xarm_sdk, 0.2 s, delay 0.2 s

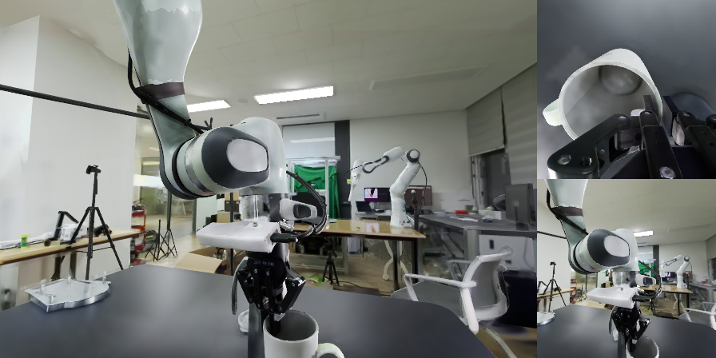R 439 -173 136, 0 -7 -100, 19 98 -7, 10. Camera 94 -330 352, 90 42 7, 43 -90 0
arm.set_servo_cartesian([439.5, -172.9, 136.0, -176.1, 0.6, 168.8])
arm.set_gripper_position(98)

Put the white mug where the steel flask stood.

arm.set_servo_cartesian([461.9, -229.1, 129.4, -176.7, -0.1, 169.8])
arm.set_gripper_position(0)
